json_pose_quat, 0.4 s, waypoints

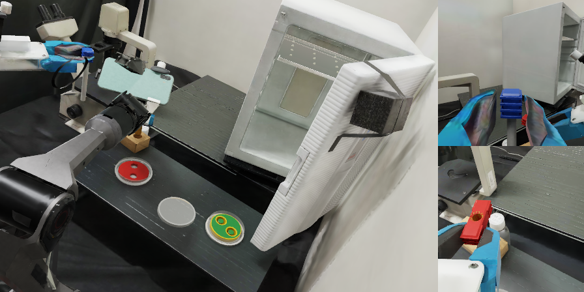R 430 -136 258, 79 31 -53, 37 -93 0, 24. L 382 2 390, 79 -60 11, -60 -80 0, 24. Camera -268 -525 775, 81 18 -56, 39 -87 29
{"right": {"position": [0.430, -0.136, 0.258], "rotation": [0.092, -0.860, -0.164, -0.475], "gripper": 0.024}, "left": {"position": [0.382, 0.002, 0.390], "rotation": [0.235, 0.634, -0.213, 0.706], "gripper": 0.024}}

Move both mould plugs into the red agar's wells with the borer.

{"right": {"position": [0.380, -0.285, 0.272], "rotation": [-0.014, -0.874, 0.029, -0.485], "gripper": 0.000}, "left": {"gripper": 0.019}}
